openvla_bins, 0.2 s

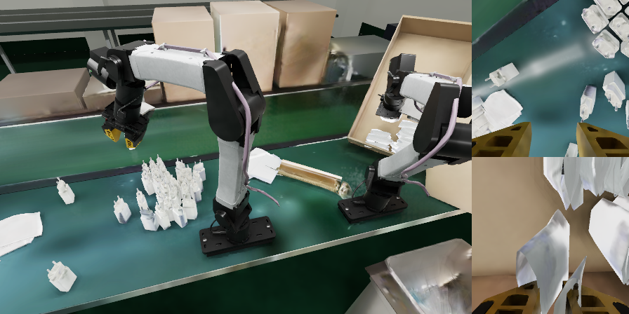R 531 -161 848, 45 12 89, -39 92 7, 13. L -299 -45 656, -39 64 66, 89 45 9, 30. Camera 613, 0 -76 -65

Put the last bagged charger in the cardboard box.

131 133 135 129 128 129 0 128 128 128 128 128 128 81
